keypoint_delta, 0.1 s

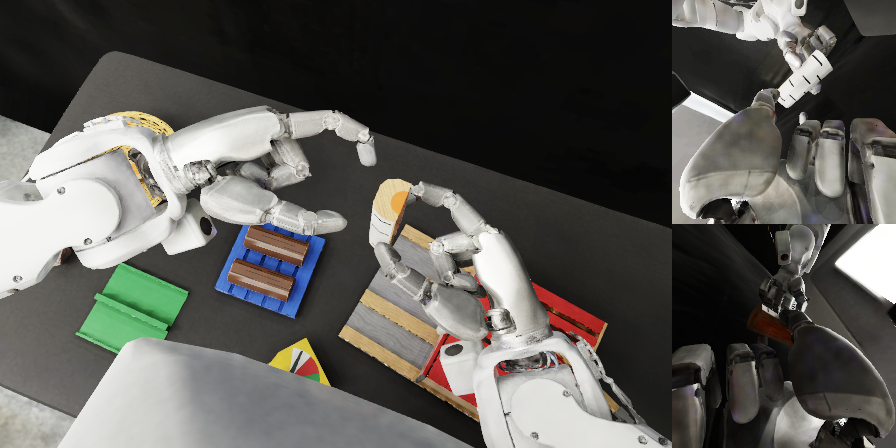R 54 492 184, -93 -1 38, -38 2 -93, 35, tips -46 -75 195, -44 -121 195, -21 -78 98, -2 -81 93, 17 -87 81. L 9 446 203, 88 25 -40, 43 -4 90, 53, tips -51 69 198, -49 131 197, -19 78 100, 0 81 94, 19 84 83. Camera 842, 0 93 36, 100 0 0

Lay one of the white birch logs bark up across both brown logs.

R499499500494499484507498516i500500500 L501499500503499504499500496t500500500i500499500
